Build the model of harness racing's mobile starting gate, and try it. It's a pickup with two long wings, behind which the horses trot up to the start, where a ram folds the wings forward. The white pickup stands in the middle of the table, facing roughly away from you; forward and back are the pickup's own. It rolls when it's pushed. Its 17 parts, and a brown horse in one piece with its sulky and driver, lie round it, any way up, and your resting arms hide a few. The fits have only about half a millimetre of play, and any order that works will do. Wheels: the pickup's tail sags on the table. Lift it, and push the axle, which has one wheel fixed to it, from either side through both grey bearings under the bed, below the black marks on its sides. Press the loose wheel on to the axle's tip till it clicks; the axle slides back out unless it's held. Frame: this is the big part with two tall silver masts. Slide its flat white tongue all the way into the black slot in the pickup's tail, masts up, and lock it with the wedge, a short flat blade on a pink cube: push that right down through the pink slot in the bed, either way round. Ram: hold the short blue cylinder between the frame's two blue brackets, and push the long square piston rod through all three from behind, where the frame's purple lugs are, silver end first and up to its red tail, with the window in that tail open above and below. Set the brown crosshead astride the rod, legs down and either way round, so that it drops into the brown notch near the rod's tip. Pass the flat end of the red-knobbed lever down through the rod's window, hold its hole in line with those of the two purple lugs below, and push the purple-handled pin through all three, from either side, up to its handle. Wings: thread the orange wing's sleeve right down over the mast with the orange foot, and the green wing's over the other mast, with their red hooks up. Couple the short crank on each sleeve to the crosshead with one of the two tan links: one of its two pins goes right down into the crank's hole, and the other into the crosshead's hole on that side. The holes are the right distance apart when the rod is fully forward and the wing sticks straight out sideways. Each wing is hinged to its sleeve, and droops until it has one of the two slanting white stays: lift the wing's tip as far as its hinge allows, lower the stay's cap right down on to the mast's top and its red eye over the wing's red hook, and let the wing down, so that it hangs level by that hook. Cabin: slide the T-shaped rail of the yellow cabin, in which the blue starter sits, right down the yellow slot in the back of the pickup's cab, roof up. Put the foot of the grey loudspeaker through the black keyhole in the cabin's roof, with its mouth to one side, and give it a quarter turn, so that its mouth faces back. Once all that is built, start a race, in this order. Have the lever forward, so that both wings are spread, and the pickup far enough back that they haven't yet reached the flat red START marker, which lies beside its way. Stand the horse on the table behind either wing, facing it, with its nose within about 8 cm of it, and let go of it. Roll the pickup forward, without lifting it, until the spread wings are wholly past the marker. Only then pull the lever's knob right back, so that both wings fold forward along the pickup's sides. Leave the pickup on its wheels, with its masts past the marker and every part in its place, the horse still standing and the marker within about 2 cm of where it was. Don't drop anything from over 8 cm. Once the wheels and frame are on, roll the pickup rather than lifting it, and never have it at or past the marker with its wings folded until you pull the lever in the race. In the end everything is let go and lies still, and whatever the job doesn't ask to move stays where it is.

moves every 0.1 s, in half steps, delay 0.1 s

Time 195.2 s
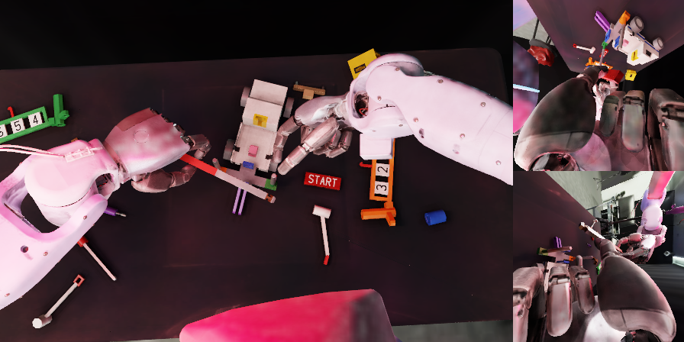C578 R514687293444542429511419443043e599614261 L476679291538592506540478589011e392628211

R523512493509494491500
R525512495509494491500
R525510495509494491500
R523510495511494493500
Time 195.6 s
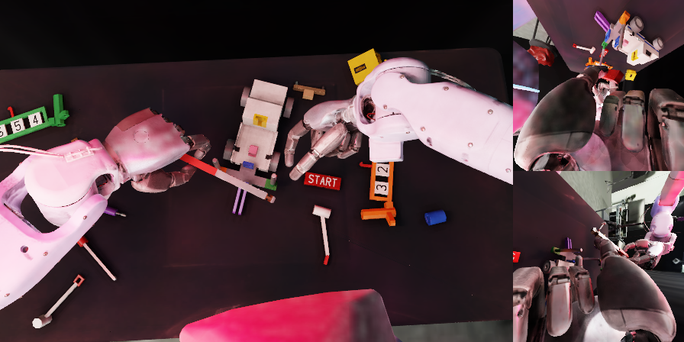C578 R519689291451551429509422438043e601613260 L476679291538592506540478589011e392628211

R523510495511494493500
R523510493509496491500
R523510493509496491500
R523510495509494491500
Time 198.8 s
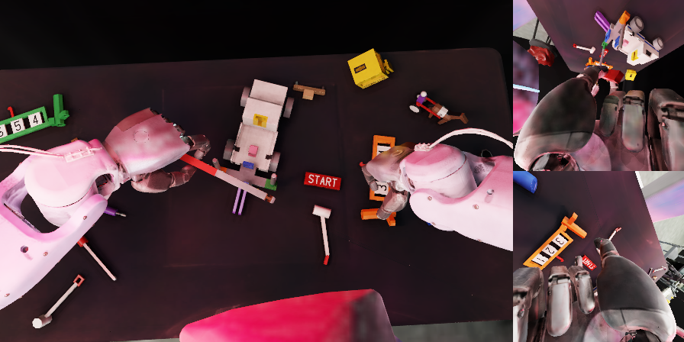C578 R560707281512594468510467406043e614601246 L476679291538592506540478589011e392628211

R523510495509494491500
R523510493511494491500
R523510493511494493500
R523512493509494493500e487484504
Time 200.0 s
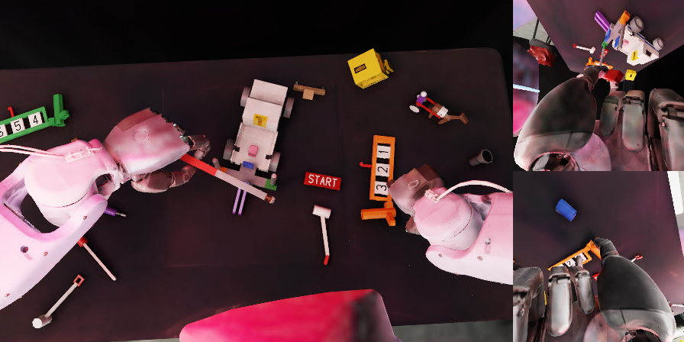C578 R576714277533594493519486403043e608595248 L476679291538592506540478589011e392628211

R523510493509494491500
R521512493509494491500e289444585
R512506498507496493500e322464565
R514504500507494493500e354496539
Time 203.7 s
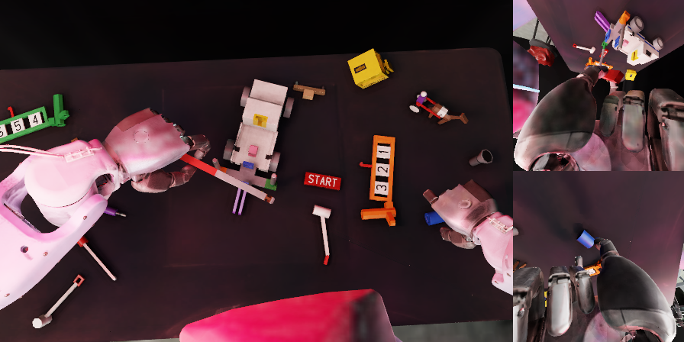C578 R594721275518598507528502404043e588594260 L476679291538592506540478589011e392628211

R504504501
hold
Re513498492
Re513498492
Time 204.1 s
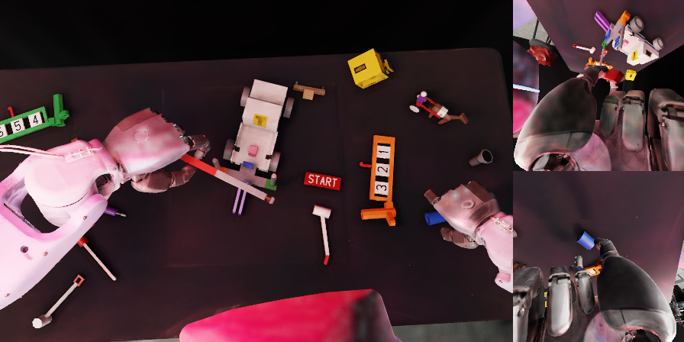C578 R595722275516598507528502404043e596594257 L476679291538592506540478589011e392628211

hold
hold
hold
hold
hold
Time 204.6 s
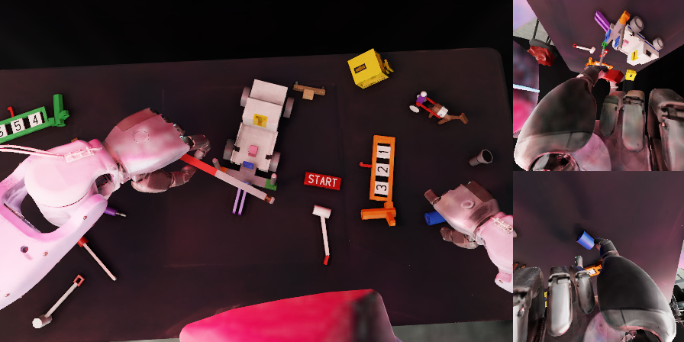C578 R595722275516598507528502404043e597594256 L476679291538592506540478589011e392628211

R500502502
R500506502
R500508498e539506479
R500508500e550506472
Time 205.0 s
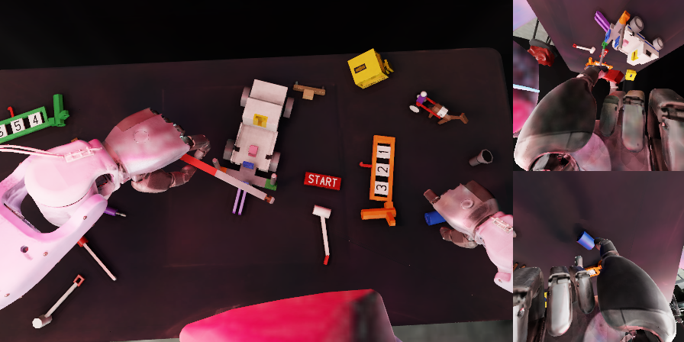C578 R594723275516598507528502404043e598595256 L476679291538592506540478589011e392628211

R500506502
R500506502
R500506500e528508484
R502508500e535510478
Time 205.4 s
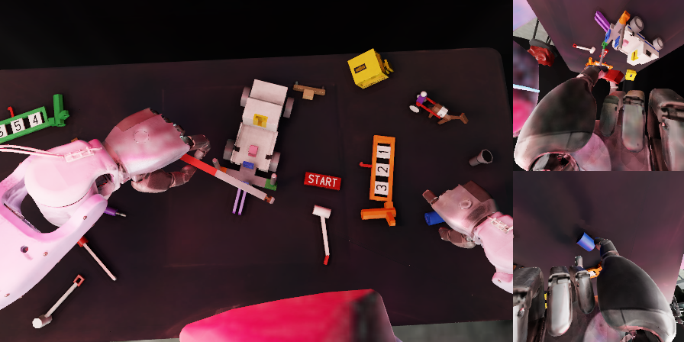C578 R594724275516598507528502404043e604596253 L476679291538592506540478589011e392628211

R502508502
R500506500
R500506500
R500508500e520510487
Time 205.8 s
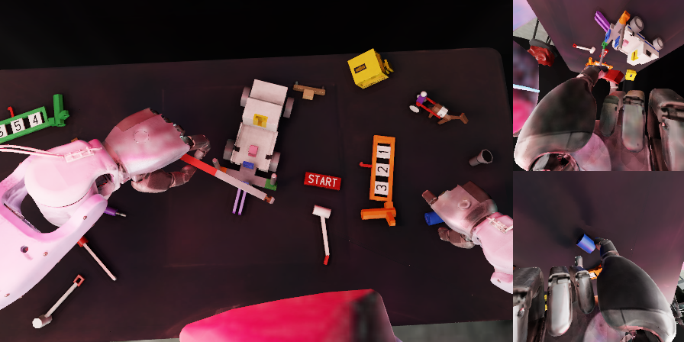C578 R595725275516598507528502404043e608598251 L476679291538592506540478589011e392628211

R500508500e524512485
R500506500
R500506500
R502508500
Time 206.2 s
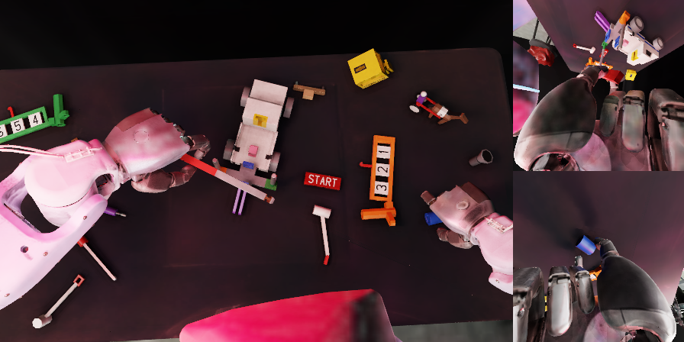C578 R595727275516598507528502404043e611600249 L476679291538592506540478589011e392628211

R502508500
R500508500e515510490
R500508502e518510488
R500506502
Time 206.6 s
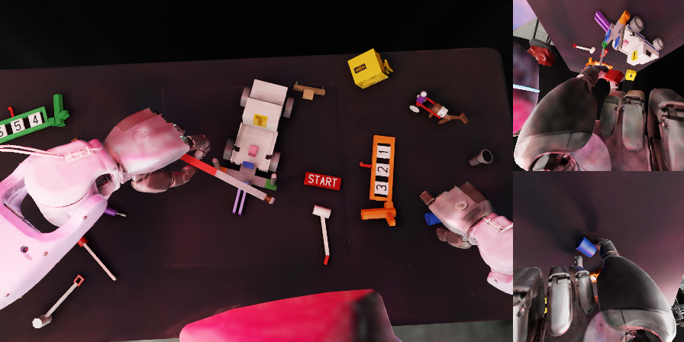C578 R595728275516598507528503404043e612602249 L476679291538592506540478589011e392628211

R500506500
R500508500
R502508500500500502500
R502506500e518510486
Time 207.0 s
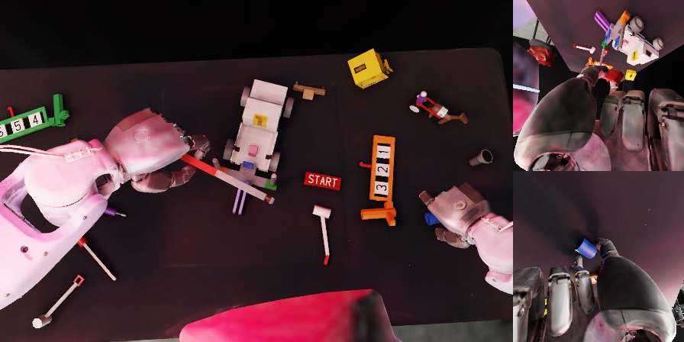C578 R595730275516598507528502404043e614603248 L476679291538592506540478589011e392628211

R500506500e518510484
R500504500500500500490
R500504500500500500490
hold
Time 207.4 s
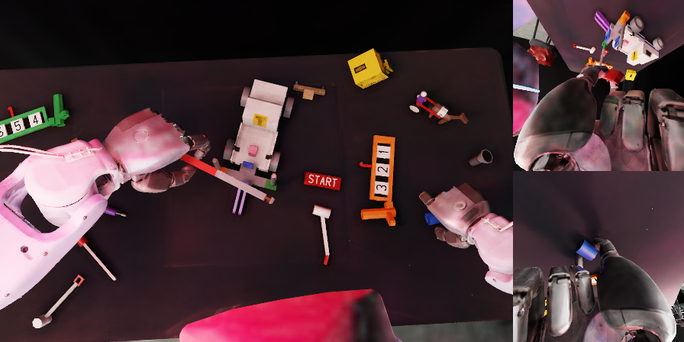C578 R595731275515599507528503404037e616605246 L476679291538592506540478589011e392628211

R500504500
Re516508484
R500502500e521508481
hold
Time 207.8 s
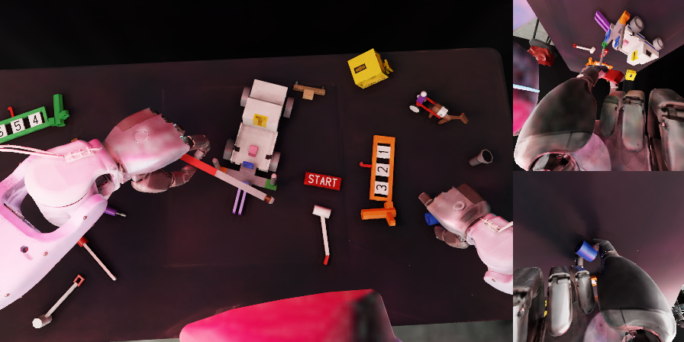C578 R595731275515599507528503404035e617606245 L476679291538592506540478589011e392628211

hold
hold
hold
R500500500500500500465
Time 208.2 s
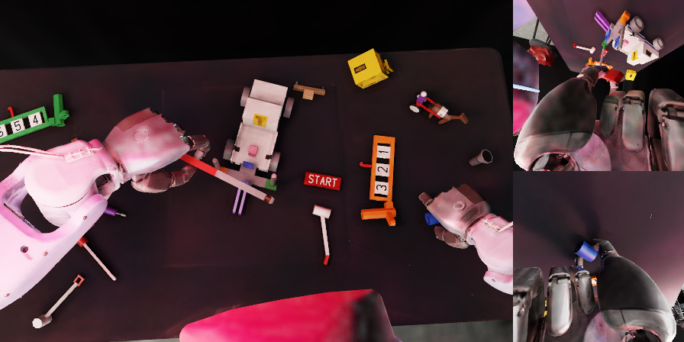C578 R595732275515599507528503404035e618606244 L476679291538592506540478589011e392628211

R500500500500500500465
R500500500500500500479
R500500500500500500479
R500500500500500500479
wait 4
R501474508500492500490
R502448518500484500490
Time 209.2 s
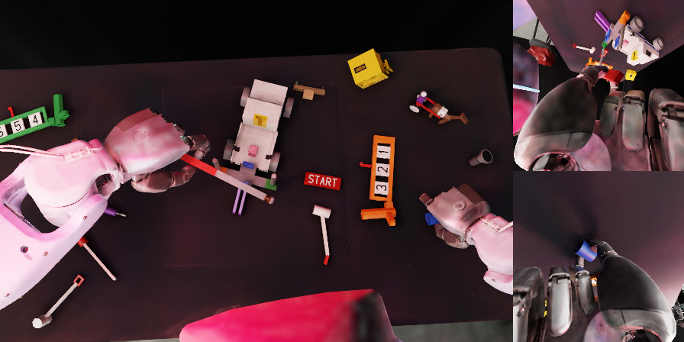C578 R595730276515599507529503404024e618605244 L476679291538592506540478589011e392628211

R503462525500482500490
R505486525498482500490
R505496525498480500490
R503496525500480500490
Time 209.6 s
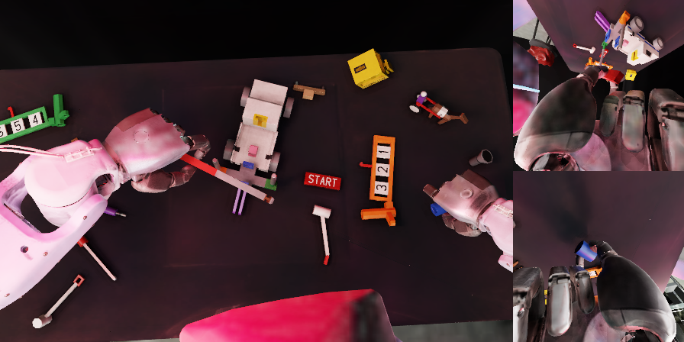C578 R596724281514599508542502409024e616599243 L476679291538592506540478589011e392628211

R501498524500480498490
R501500524498480498490
R500500514498488500490
R500500512500490500490
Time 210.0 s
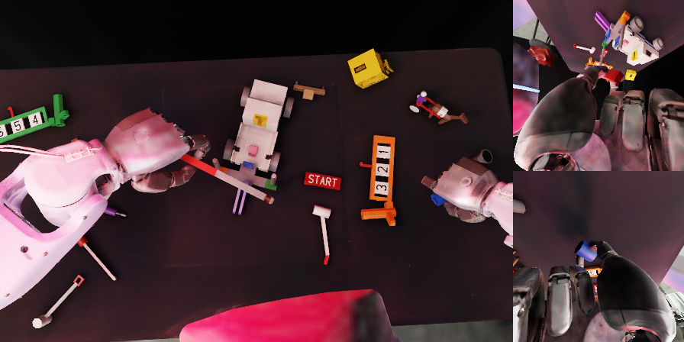C578 R596724286514599510554501416023e614599246 L476679291538592506540478589011e392628211

R502502516500486500490
R502502514500486500490
R500502512500488500490
R500502514500490500490
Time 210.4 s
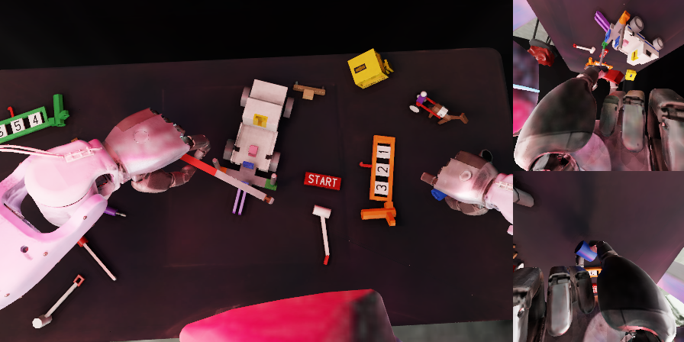C578 R596724289513599511562500422023e613600247 L476679291538592506540478589011e392628211

R500502514498490500490
R501502510498490500490
R501504508500492502490
R501506506500494502490
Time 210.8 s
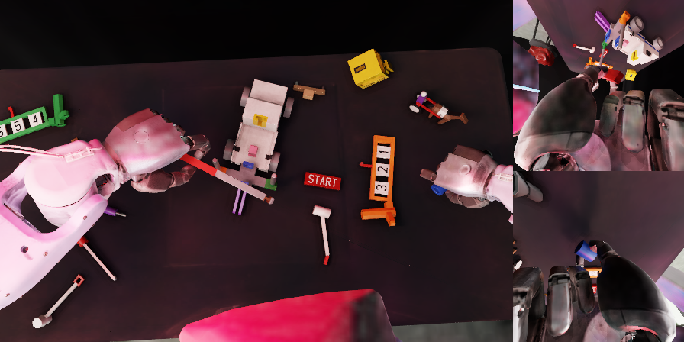C578 R597725292512599511568500426023e612602249 L476679291538592506540478589011e392628211

R499506506500496500490
R499506506500496500490
R499506504500494500490
R499506504
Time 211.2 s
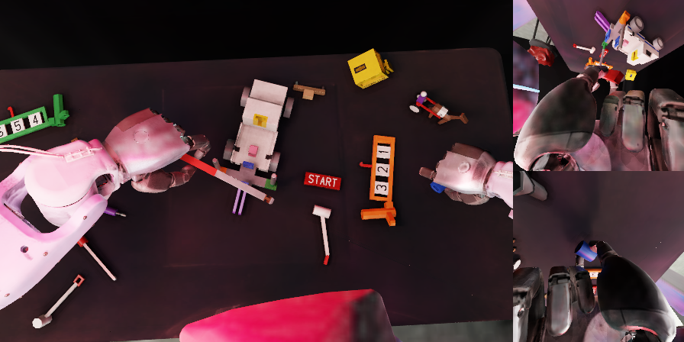C578 R597726294512599511570500429023e612603250 L476679291538592506540478589011e392628211

R499502504
R500504502
R500506502500498500490
R500506502
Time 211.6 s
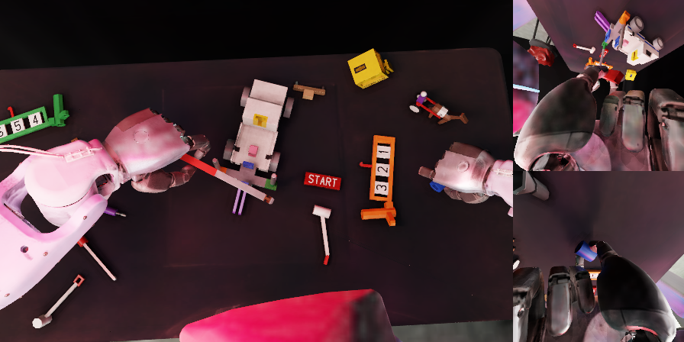C578 R597727294512599512571500430023e612604250 L476679291538592506540478589011e392628211

R500506502500498500490
R500508502
R500508502500496500490
R498506502e508510497
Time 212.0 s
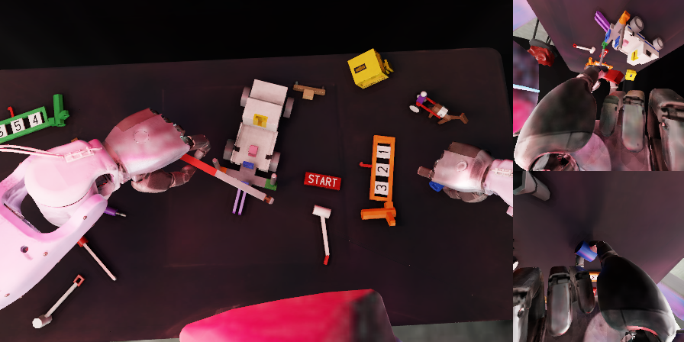C578 R597728295512599512572500431023e611606251 L476679291538592506540478589011e392628211

R498504500e509508493
hold
hold
hold
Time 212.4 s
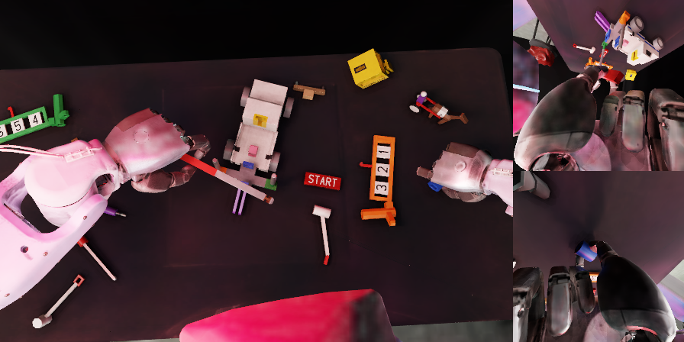C578 R597729295511599512573500432023e612607250 L476679291538592506540478589011e392628211

hold
R500504500
R500506500
R500504500
R500504500
R500506500498500500490
